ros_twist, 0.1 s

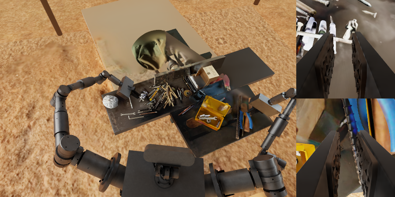R 485 -556 142, 11 24 -96, -39 -88 -27, 12. L 594 212 35, -9 -73 -68, -99 11 1, 14. Camera -171 41 1240, 53 6 -85, 11 -99 0

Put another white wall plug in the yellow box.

right_twist: {linear: {x: 0.000, y: 0.000, z: 0.000}, angular: {x: 0.00, y: 0.00, z: 0.00}}
right_gripper: {position: 0.012}
left_twist: {linear: {x: -0.004, y: -0.001, z: -0.014}, angular: {x: 0.00, y: 0.00, z: 0.00}}
left_gripper: {position: 0.015}
